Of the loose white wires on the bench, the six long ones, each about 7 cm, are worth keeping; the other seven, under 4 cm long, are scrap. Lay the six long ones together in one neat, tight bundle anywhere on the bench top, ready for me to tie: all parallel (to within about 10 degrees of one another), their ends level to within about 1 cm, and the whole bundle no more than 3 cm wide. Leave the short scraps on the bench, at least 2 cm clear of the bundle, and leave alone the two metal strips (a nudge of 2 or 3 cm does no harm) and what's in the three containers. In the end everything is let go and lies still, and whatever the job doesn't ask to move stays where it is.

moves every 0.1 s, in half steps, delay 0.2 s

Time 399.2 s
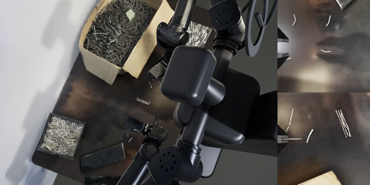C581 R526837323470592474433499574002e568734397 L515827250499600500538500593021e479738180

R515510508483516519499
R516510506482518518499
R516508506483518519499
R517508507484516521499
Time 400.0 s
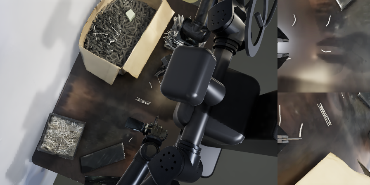C581 R526836325437569464450499587002e585735397 L515827250499600500538500593021e479738180

R504502498
hold
hold
R499498494502506495499
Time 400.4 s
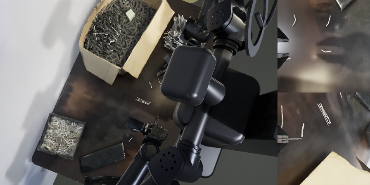C581 R527837325435567464452499587002e586736396 L515827250499600500538500593021e479738180

R496496491504512489499
R488486479506520484499
R480484476508526480499
R474480464506524480499
R470482461506524480499
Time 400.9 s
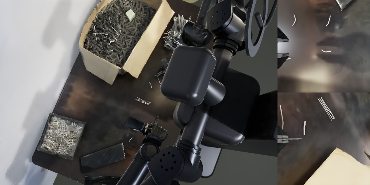C581 R527837324439575476463500593002e584738396 L515827250499600500538500593021e479738180

R469484459505526478499
R470486457503526479499
R468488456501524479499
R469490453500524478499
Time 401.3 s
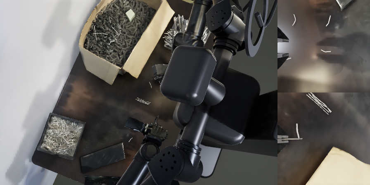C581 R524835318450586492483499598002e575744392 L515827250499600500538500593021e479738180

R467496454500526478499e456550455
R466498452499526479499e461550450
R472502451496526478499
R470502452496526478499
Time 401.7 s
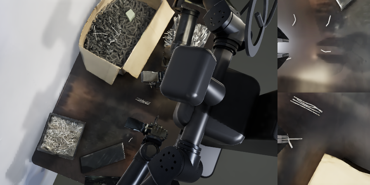C581 R518834309468595502504499600002e564754384 L515827250499600500538500593021e479738180

R470504457496526478499
R470506457495524480499
R473508462495520485499
R476510465496518487499
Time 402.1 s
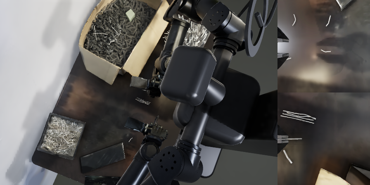C581 R514835301483599504520500598002e558761375 L515827250499600500538500593021e479738180

R482514471496516487499
R483514475495514489499
R489508486497510495499e474498488
R492508488497506495499e472492493
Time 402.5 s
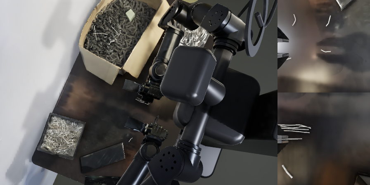C581 R510838295494600502532500595002e553764368 L515827250499600500538500593021e479738180

R491510491500504496499
R489512492499504498499
R494508492499502498499
R497508495499502498499e479492499
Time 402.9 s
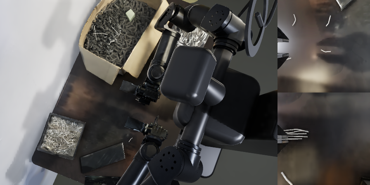C581 R509840293498600501537500593002e549764366 L515827250499600500538500593021e479738180

R497508495e478490500
R493510499500502500499
R495510498
R496508497
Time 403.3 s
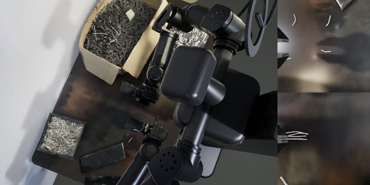C581 R508842291499600500538500592002e546763365 L515827250499600500538500593021e479738180

R498504496e487492500
Re487492500
hold
hold
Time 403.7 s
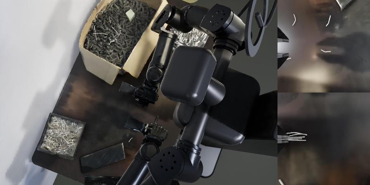C581 R508843291500600500539500592002e545763365 L515827250499600500538500593021e479738180

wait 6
R502500499499500498514
R502500499499500498510
R498500501500500500507
hold
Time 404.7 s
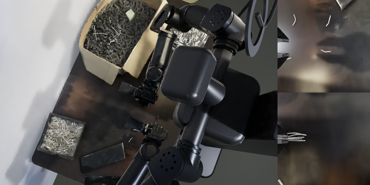C581 R508843291500600500539500592007e544762365 L515827250499600500538500593021e479738180

hold
hold
R506484508500508500500
R511466514500518500500
R531470532499524498508
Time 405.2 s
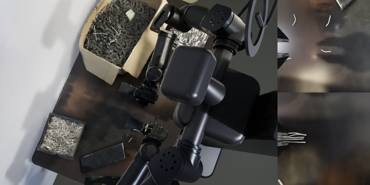C581 R508841291499600500541500591011e546762367 L515827250499600500538500593021e479738180

R547482546499526498508
R554488556501526497506e550484549
R555494555501526497505e549480547
R552500557500522500500
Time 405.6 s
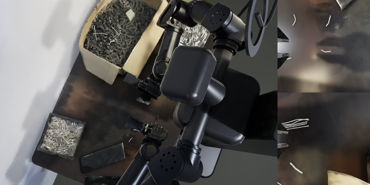C581 R514836299499600500557501582018e554761373 L515827250499600500538500593021e479738180

R551504551499520498500
R546504540500516496500
R535506532501520497500
R528508526500522500500
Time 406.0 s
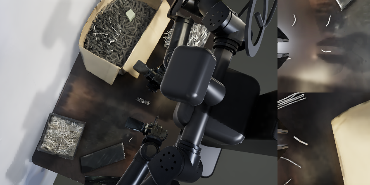C581 R522836308499600500567501574021e562758380 L515827250499600500538500593021e479738180

R527508520499520498500
R523506516499516498500e513492509
R513502509499510498500e502492508
R511504508501512497500
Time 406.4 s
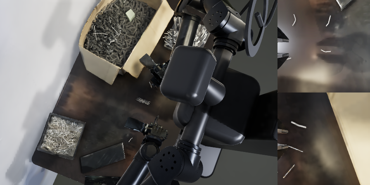C581 R526838313499600500577501564021e569757382 L515827250499600500538500593021e479738180

R507506510500520500500
R512506507500520500500
R512506506499516498500
R510508502499516498500
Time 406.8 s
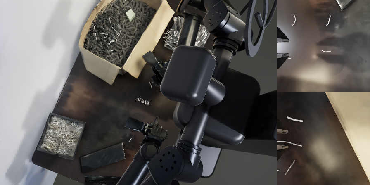C581 R528839315499600500583501556021e570757383 L515827250499600500538500593021e479738180

R506510504500516500500
R507510501499514498500e498504496
R504506500499508498500e493500499
hold
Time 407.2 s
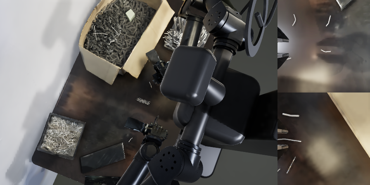C581 R529840316500600500589501546021e572758382 L515827250499600500538500593021e479738180

hold
hold
hold
R504506498
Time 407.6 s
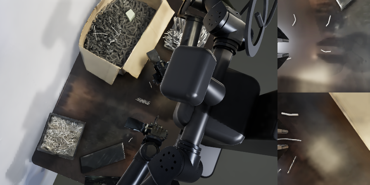C581 R529840316500600499590500544022e571758382 L515827250499600500538500593021e479738180

R503512496
R502516495
R504516494
R505512496502500499495
R505510497502500499495
